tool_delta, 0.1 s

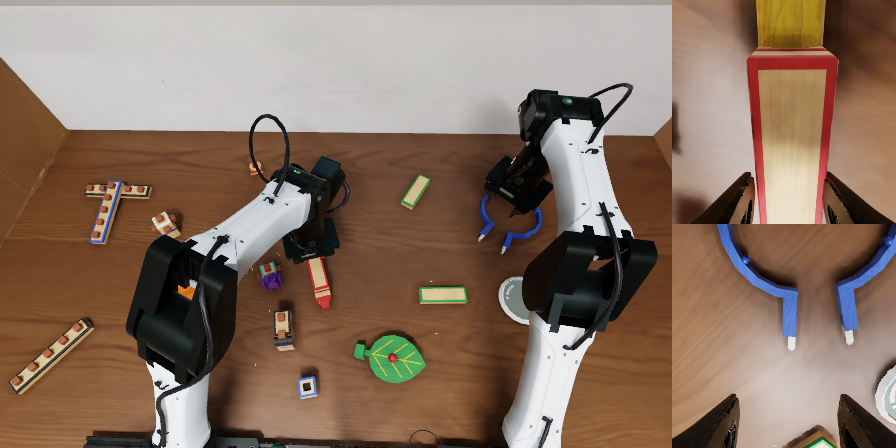R 324 633 396, -1 100 1, 71 1 -70, 45. L -61 696 317, 0 100 1, 97 -1 24, 31. Camera 754, -2 87 49, 100 2 0

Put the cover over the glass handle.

R500500500500500500499 L488489530507493500469
